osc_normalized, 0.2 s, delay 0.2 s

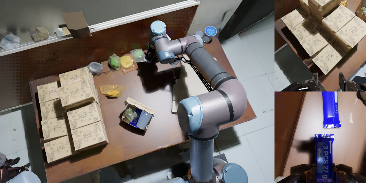R 719 -191 33, -1 1 -100, -97 -25 1, 31. L 314 509 304, 22 -20 -96, -67 -74 0, 45. Camera 215 66 1146, 28 -9 -95, -30 -96 0

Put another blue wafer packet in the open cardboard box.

[-0.076, 0.026, 0.234, 0.000, 0.000, 0.000, 0.29, 0.000, 0.000, 0.000, 0.000, 0.000, 0.000, -0.03]
